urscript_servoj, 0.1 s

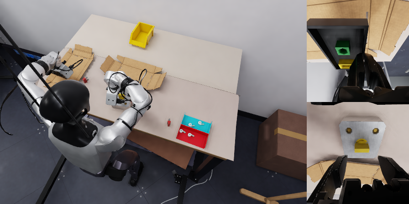R joints -99 -33 79 11 -13 -33 75, 290 8 106, 26 5 -97, -19 98 0, 56. L joints -98 81 -116 28 -4 -3 -63, 276 391 87, 2 36 -93, -100 3 -1, 3. Camera -145 -360 937, 46 19 -86, 38 -92 0
servoj([-1.7293, -0.5678, 1.3779, 0.1924, -0.2201, -0.5835, 1.3055]) # right
rq_move(81) # right
servoj([-1.7021, 1.4224, -2.0328, 0.4941, -0.0763, -0.0489, -1.0947]) # left
rq_move(246) # left

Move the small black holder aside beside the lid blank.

rq_move(79) # right
servoj([-1.8480, 1.6345, -2.0487, 0.1351, 0.1769, -0.2215, -1.0434]) # left
rq_move(255) # left
